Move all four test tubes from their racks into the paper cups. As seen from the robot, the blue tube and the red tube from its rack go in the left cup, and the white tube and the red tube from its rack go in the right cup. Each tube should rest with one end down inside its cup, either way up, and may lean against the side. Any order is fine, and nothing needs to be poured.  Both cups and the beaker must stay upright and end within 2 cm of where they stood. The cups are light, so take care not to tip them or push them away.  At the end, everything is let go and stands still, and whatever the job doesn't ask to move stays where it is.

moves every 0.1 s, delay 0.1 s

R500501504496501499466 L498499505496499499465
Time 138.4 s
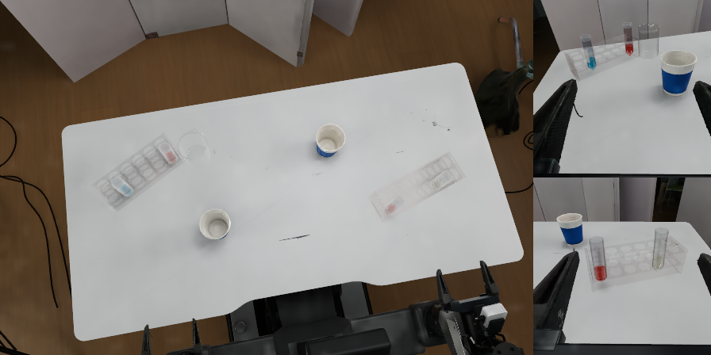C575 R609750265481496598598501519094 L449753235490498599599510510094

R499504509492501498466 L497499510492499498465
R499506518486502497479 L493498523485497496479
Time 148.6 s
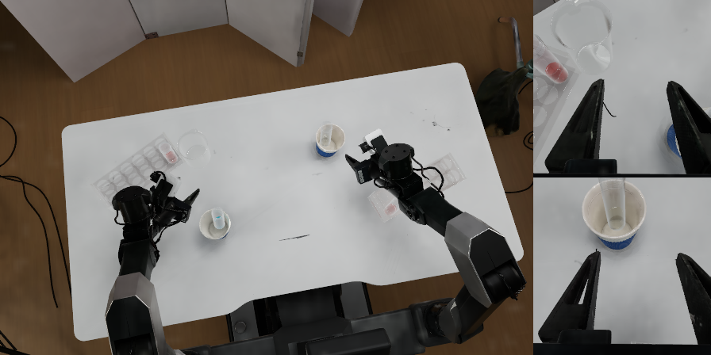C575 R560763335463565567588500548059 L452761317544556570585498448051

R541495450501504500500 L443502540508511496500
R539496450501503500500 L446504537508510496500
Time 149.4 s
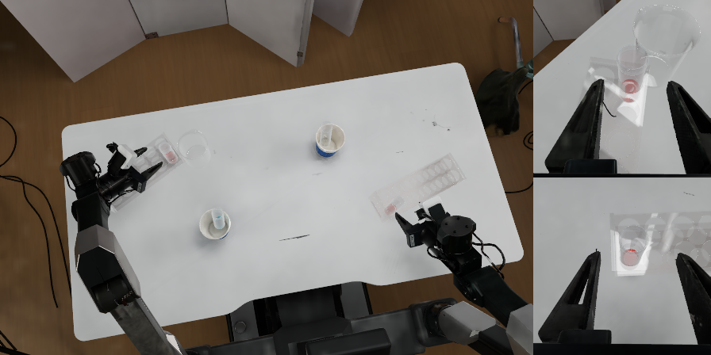C575 R587762298469564570592499540059 L431766335559546566574500433051

R500511504 L500497500
R500507501 L501497500
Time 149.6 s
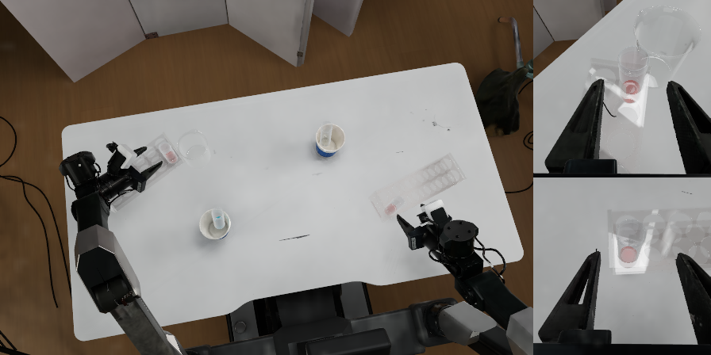C575 R588764298469564571592499540059 L431766335559546566574500433051

hold
hold
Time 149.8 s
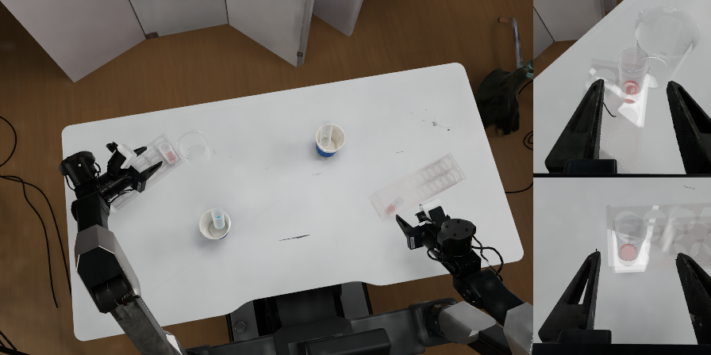C575 R588765299470564570592499540059 L431766335559546566574500433051

hold
hold
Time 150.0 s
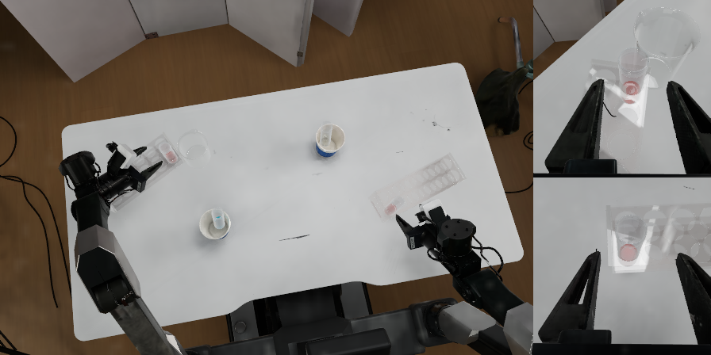C575 R588765299470564570592499540059 L431765335559546566574500433051

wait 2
R496507506 L505506506
R492515512 L510513512
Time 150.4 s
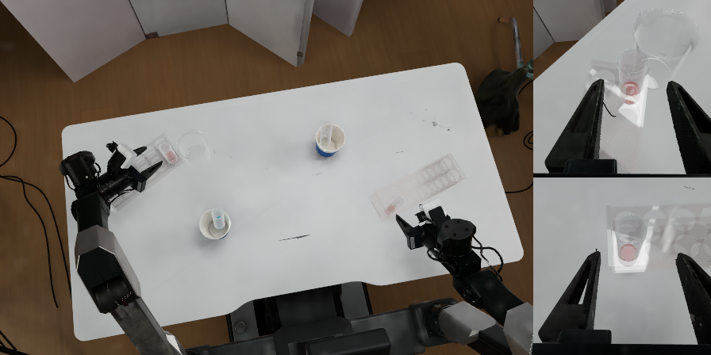C575 R588765299469563571592499540059 L431765335559545566574500433051

R490522514 L514518516
R491524514 L515524516
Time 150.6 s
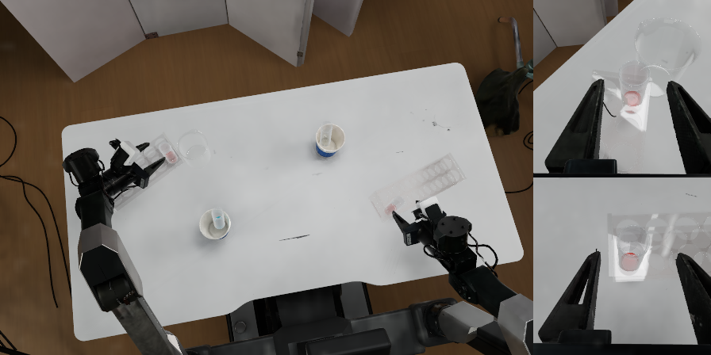C575 R586767302469563571591499541059 L433765338560544567574502433051

R493520513 L513522513
R494517512 L511518511
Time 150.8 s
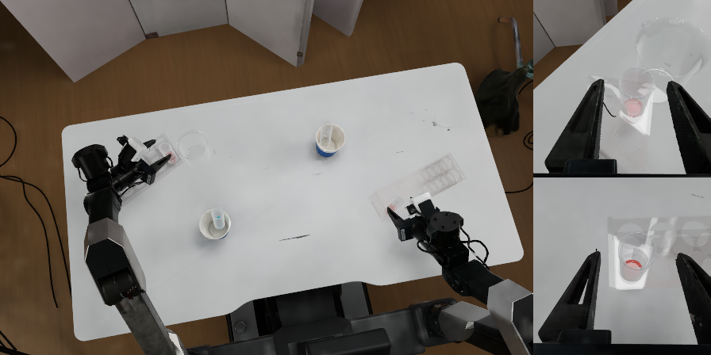C575 R584771305469563571591499541059 L436769341560544567574501433051

R496510507499500500460 L505511506500500501467
R499505502499499500460 L501508503500500501467
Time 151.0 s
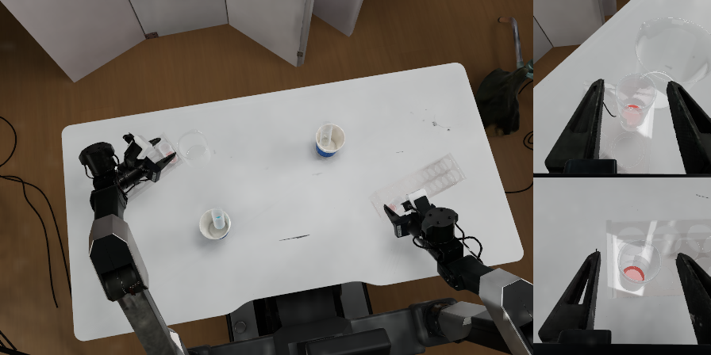C575 R583774307469563571591499541053 L438771343560544567574501433044

R500502500500500500472 L499504501499499500480
R500501500500500500490 L499504500499499500489
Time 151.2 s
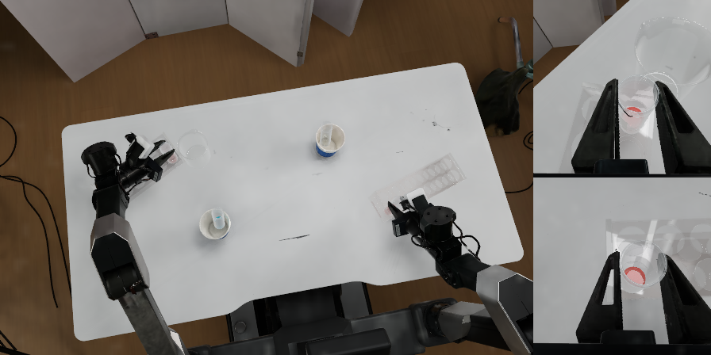C575 R583775307469564570591499541029 L438772343560544567574501433029

R500500500500500500490 L499504500499500500489
R500500500500500500490 L499504500499500500489
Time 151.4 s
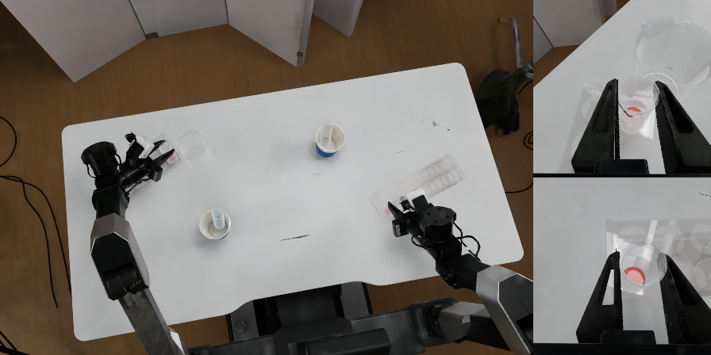C575 R583775307469564570591499541029 L438772343560544567574501433029

L499504500
L499504500
L499503500
L499504500
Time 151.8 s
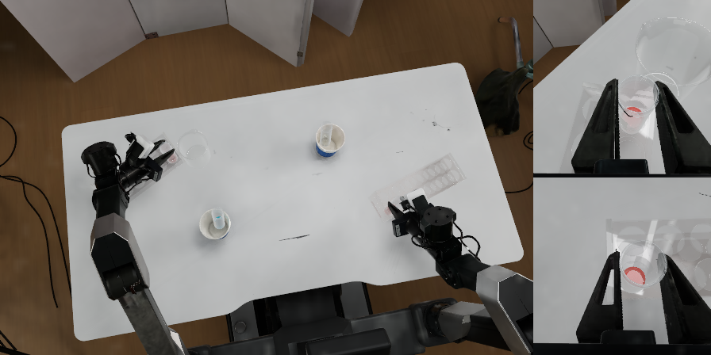C575 R583775307469564570591499541029 L438772343560544567574501433029

L500503500
L500502500
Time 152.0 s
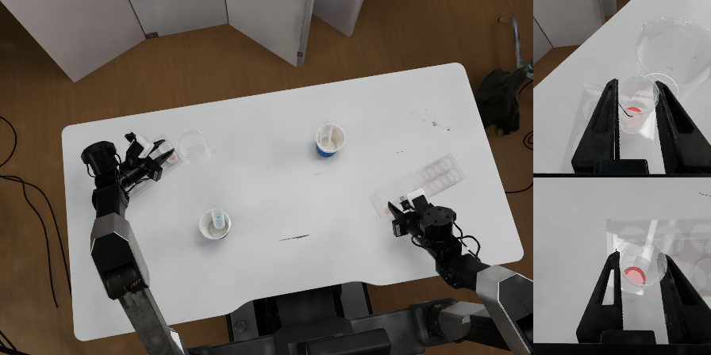C575 R583775307469564570591499541029 L438772343560544567574501433029

L500502500
L500502500
L500502499
L500502500
L500502500
L500502499
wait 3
R499491502 L499492502
R499482503 L499482503
R499470502 L500466503
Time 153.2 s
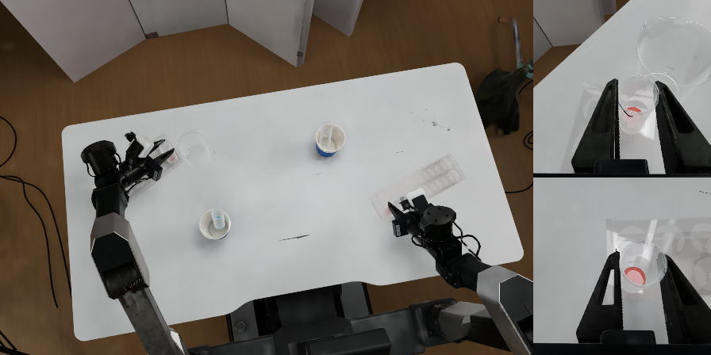C575 R583775307469566569591499541029 L438772344560546566574500433029

R499459503 L501450502
R499448503503500502490 L502434501505500501490
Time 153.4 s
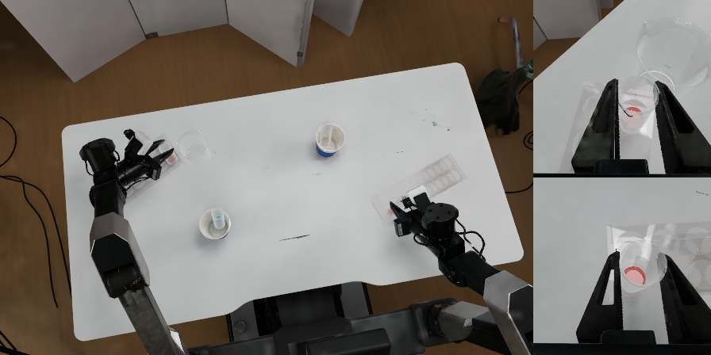C575 R583770307470567568591499541029 L438770343560548564574496433029

R499443502 L502423499507500501490
R492444510 L513426487507498501490
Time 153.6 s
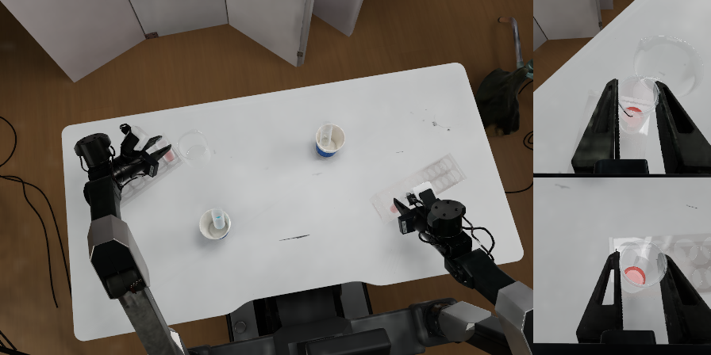C575 R583760307470566569591499541029 L438761343559548564575496434029

R486447519503499501490 L524435475506496501490
R474465534502497501490 L538454458505494500490
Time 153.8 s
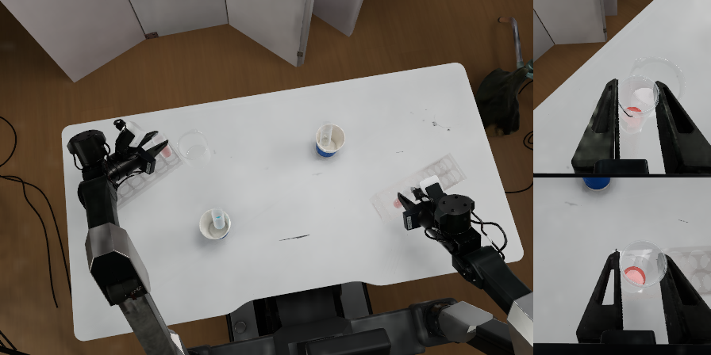C575 R582749309469565570591500541029 L440751341557548567577498436029

R466482546501496501490 L544468449506493500490
R460498550500496500490 L545481440505492500490
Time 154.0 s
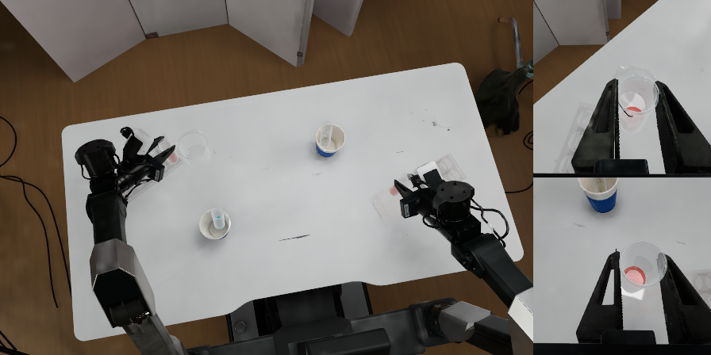C575 R577742316467563570590500543029 L446745334553547571580499441029

R459502550500496500490 L544485435505491500490
R456502548501496500490 L541484433505492500490
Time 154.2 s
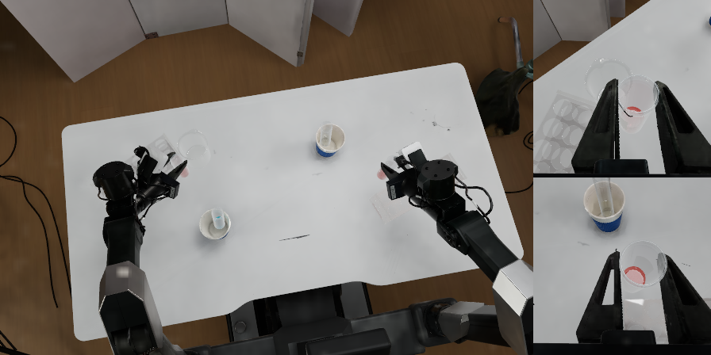C575 R569742325465563569589500545029 L453745324547547575585499447029

R456501548501496500490 L537483434506493499490
R458502542500496500490 L530484439506493499490
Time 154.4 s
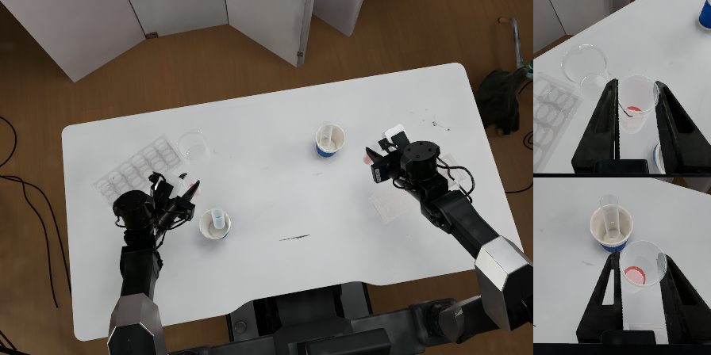C575 R561742335463562569588499548029 L460744311541547578588500453029

R461501538501497501490 L526485442505493499490
R469500528501497501490 L519485455505496499490
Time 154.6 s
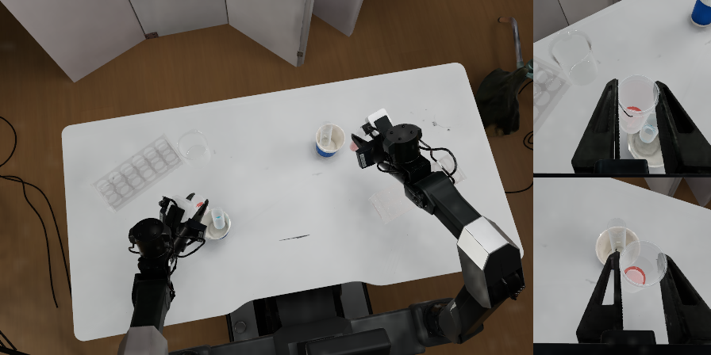C575 R554742343461562568587499550029 L465744300536547581592500460029

R477501519 L515485468506499499490
R489501509 L508485484505499499490
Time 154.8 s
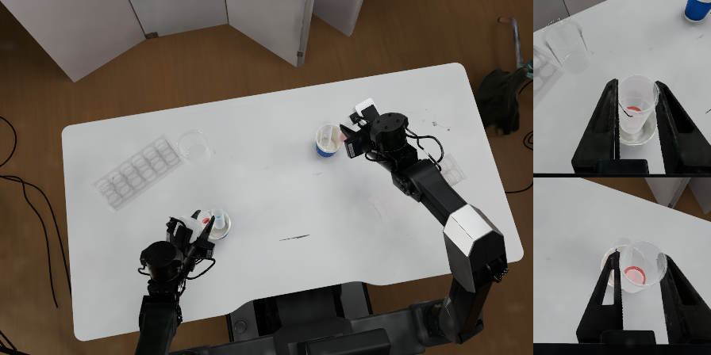C575 R548743348460562568586499551029 L468743292533545583593501463029

R495498503 L505488493504501499490
R499498500 L503488498504501498490
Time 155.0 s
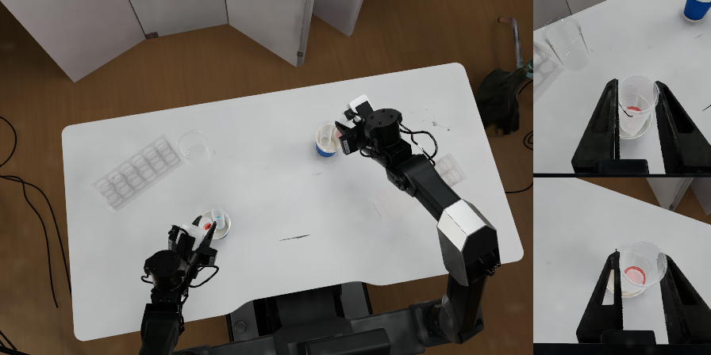C575 R547743349460562568586499551029 L469743290532545583593501464029

L502488499504501498490
L502488499503501499490
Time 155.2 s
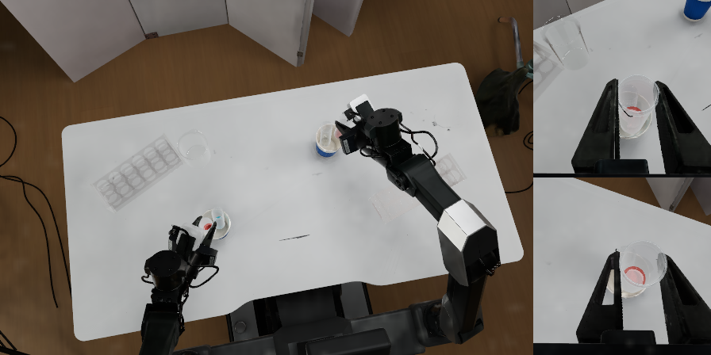C575 R546743350460562568586499551029 L469744290532545583593501464029

L502487499504501499490
L502490499503501499490
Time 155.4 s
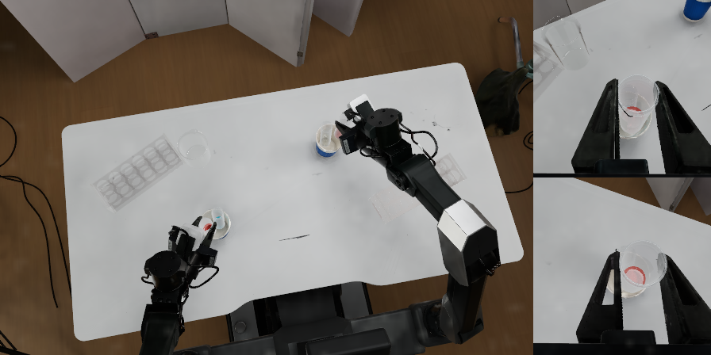C575 R546743350460562568586499551029 L469743289532545584593501464029

L502493500
L501496500
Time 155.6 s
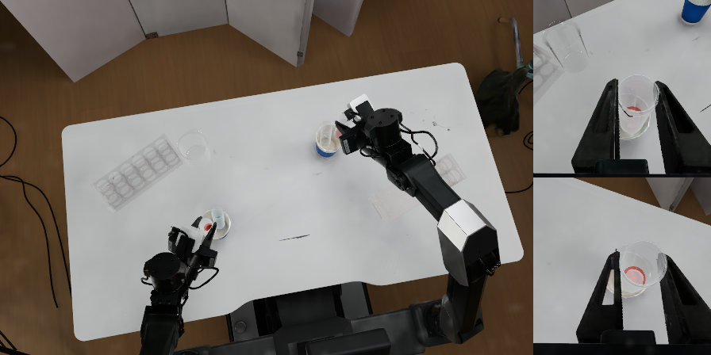C575 R546743349460562568586499551029 L469742289532544584593501463029

L501498500
hold
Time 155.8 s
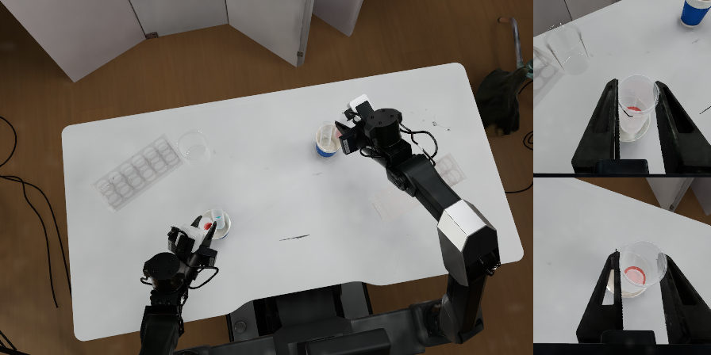C575 R546743349460562568586499551029 L469741289533543584593501463029

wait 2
R499508500 L501508501
R499517499501500501490 L501516502
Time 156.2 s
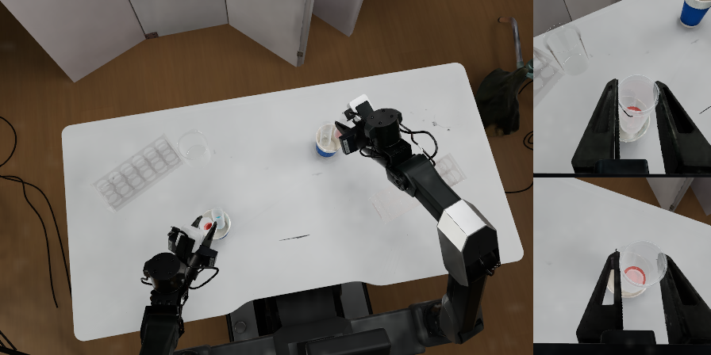C575 R546743350460561568586499551029 L470741289533542585593502463029

R499529498 L501530502500500500490
R500537497500499500490 L501540502
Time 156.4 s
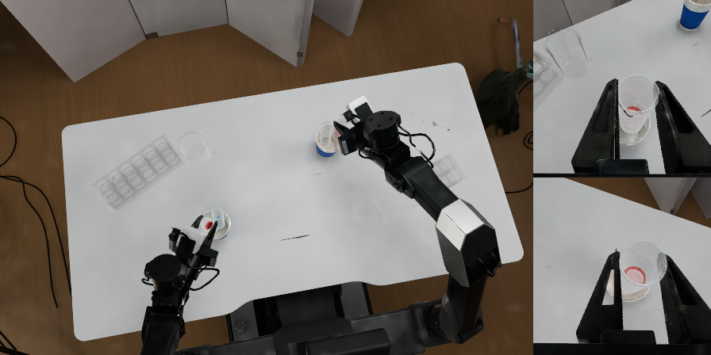C575 R546746350459560569586500552029 L470742290533540586593502463029

R500539498 L500545500
R501540499 L500544499
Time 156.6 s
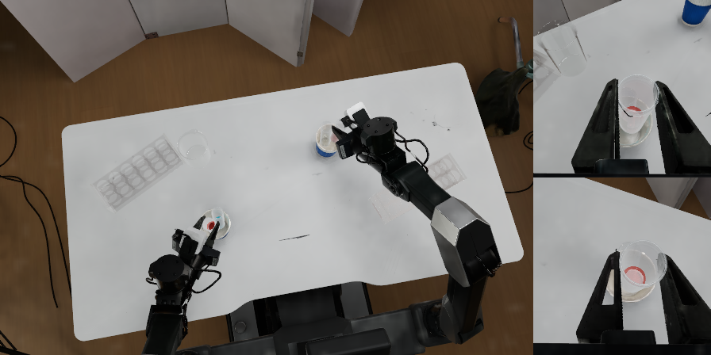C575 R545752350458559569586500552029 L470749290534539586593502463029

R501536499 L499539499
R501535499 L499535498
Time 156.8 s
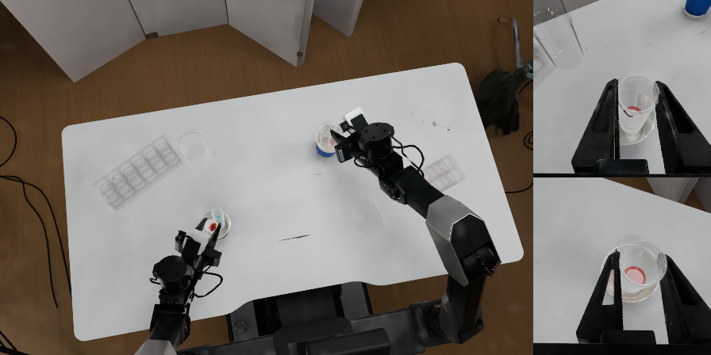C575 R545759349458559569586500552029 L470756291534539586593502463029

R501527500 L499529499
R501523500 L499525499
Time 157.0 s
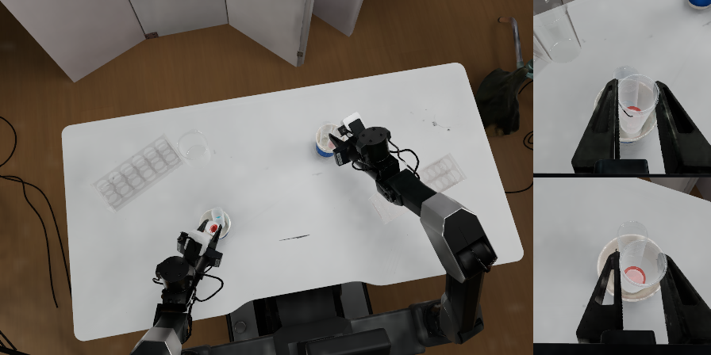C575 R545765349458559569586500552029 L470762291534540585593502463029

R501519500 L499521499
R501518500 L499520498
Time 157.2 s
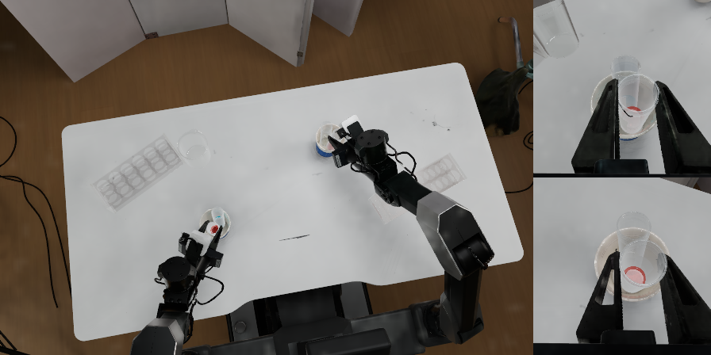C575 R545769349458559569586500552029 L470766291534540585593502463029

R501511500500500499519 L500514498498500500518
R501506500500500499519 L500509498498500500518
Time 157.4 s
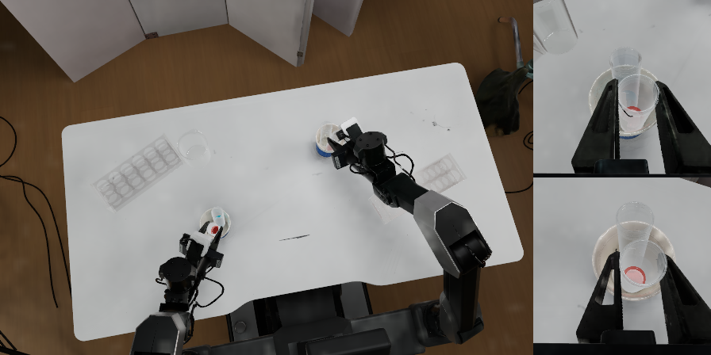C575 R545771349458559569585500552031 L470769291533540585593502463031

R500501500500500500513 L499503499499500500513
L499502499
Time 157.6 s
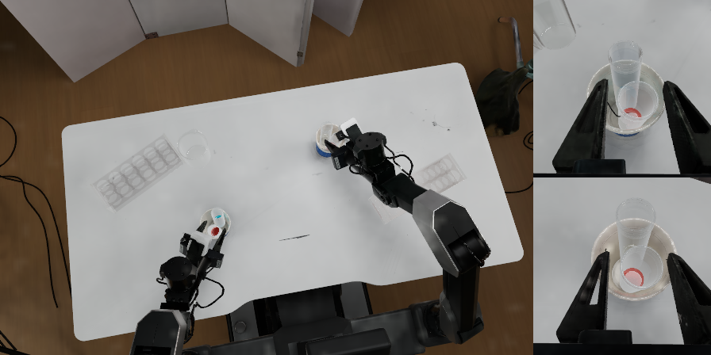C575 R545772349458559569585500552046 L470770291534541585593501463045

L499502499
L500502500
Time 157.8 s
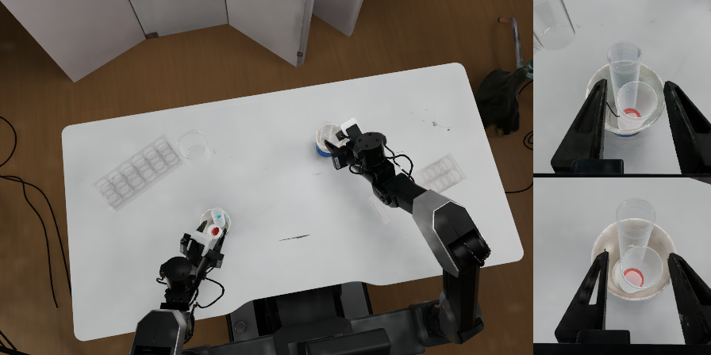C575 R545772349458559569585500552046 L470770291534541585593501462046

L500502500
hold
R503492496 L498493496
R505484493 L496484492
R509471486 L494469485
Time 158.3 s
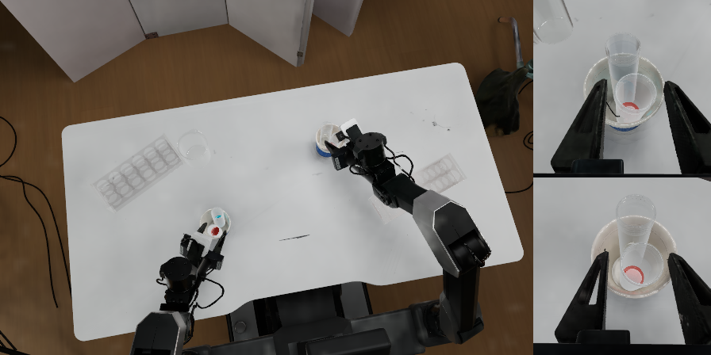C575 R546772348459560568585500552046 L470770289534544583593500462046

R512462482 L493460481503500500500
R516463475502500500524 L492460474504500500523
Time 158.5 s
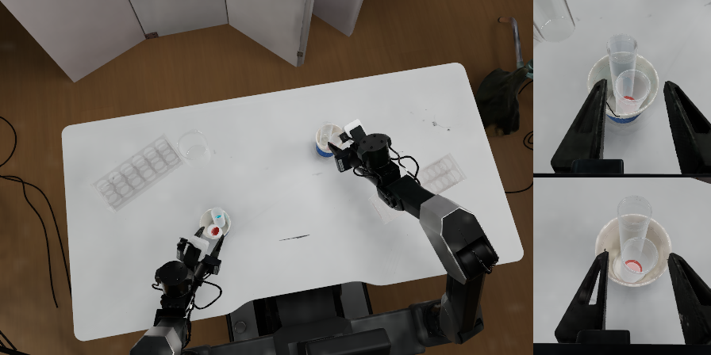C575 R548766345459560568585500552046 L469765285534544583593500462046

R519467471501500500524 L491463469504500500523
R516478475500500500513 L493473473503499501513
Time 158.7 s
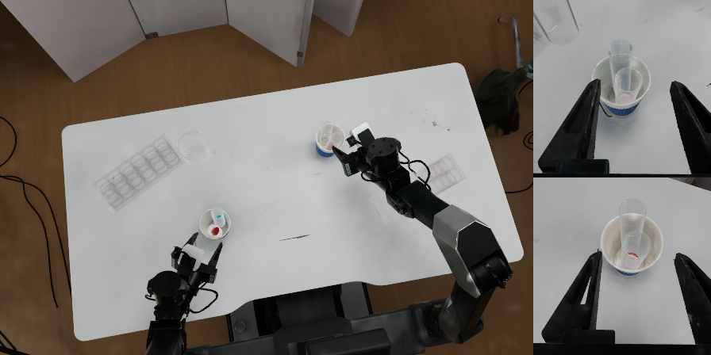C575 R551760340458560569585500552063 L467759280534543583592500462062

R512484482 L494480481
R507493491 L497490491
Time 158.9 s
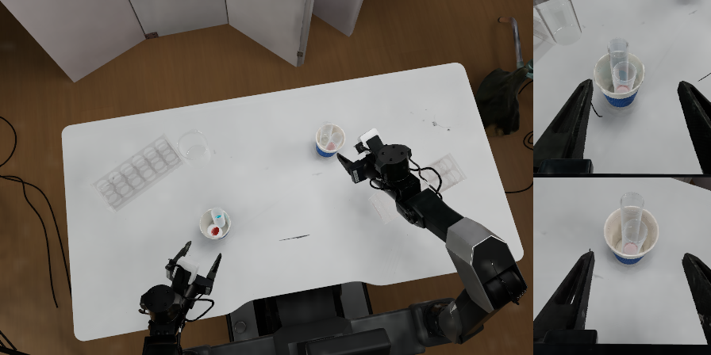C575 R553755336458559569585500552070 L466754274534542584593501462069

R504499496 L498495498
L500497501
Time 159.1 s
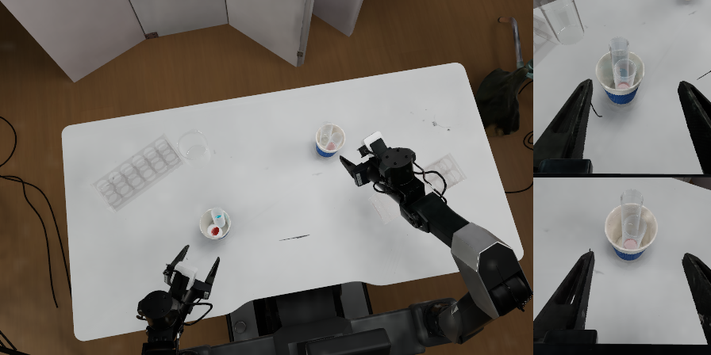C575 R554754334458559569585500552070 L466753273533541585593502463069

hold
hold
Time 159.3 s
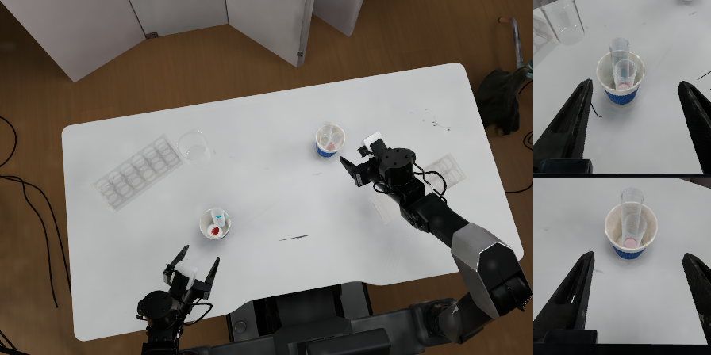C575 R554754334458559569585500552070 L465752273533541585593502463069

hold
hold
hold
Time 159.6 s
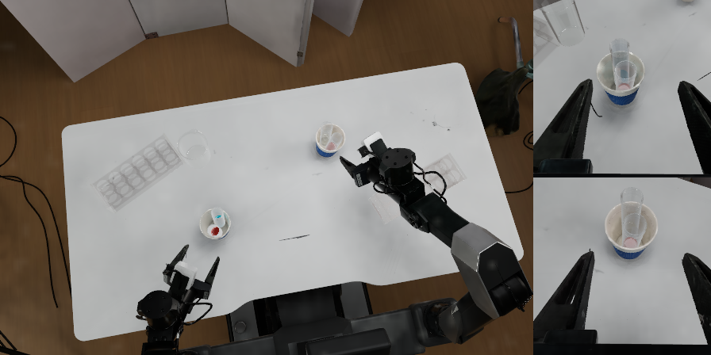C575 R554754334458559569585500552070 L465752273533541585593502463069

hold
hold
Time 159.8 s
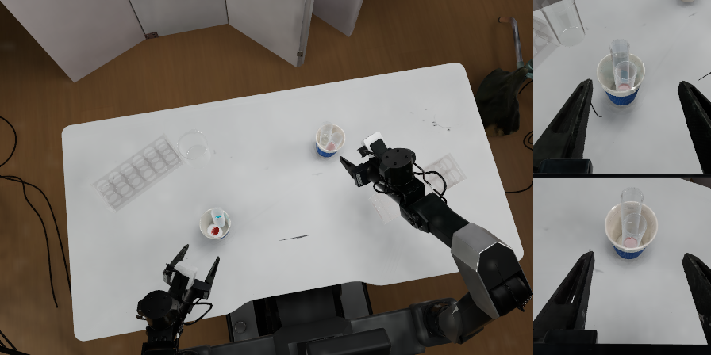C575 R554754334458559569585500552070 L465752273533541585593502463069

hold
hold
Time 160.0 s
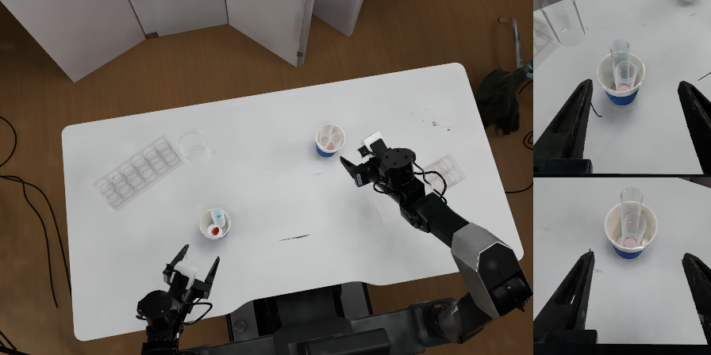C575 R555754334458559569585500552070 L465752273533541585593502463069

hold
hold
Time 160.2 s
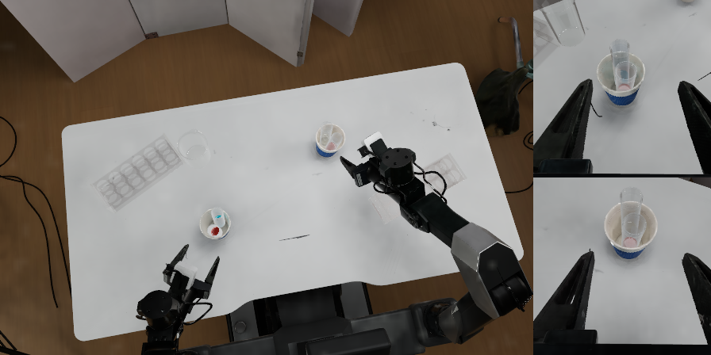C575 R555754334458559569585500552070 L465752273533541585593502463069

hold
hold
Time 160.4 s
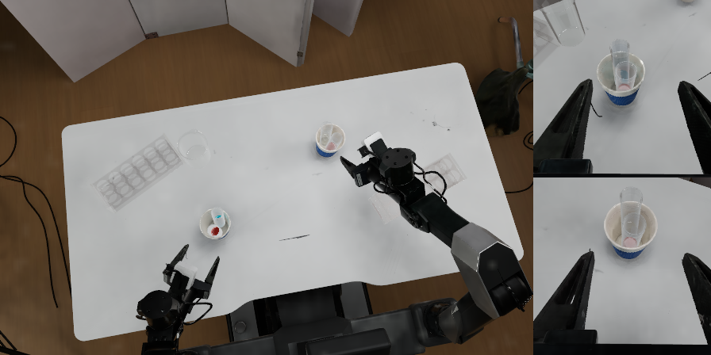C575 R555754334458559569585500552070 L465752273533541585593502463069

hold
hold
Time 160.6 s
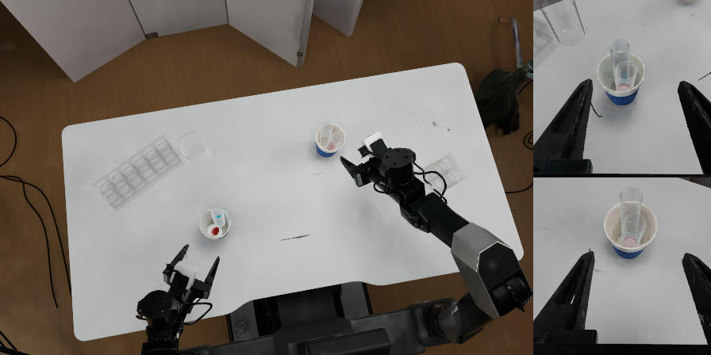C575 R555754334458559569585500552070 L465752273533541585593502463069

done
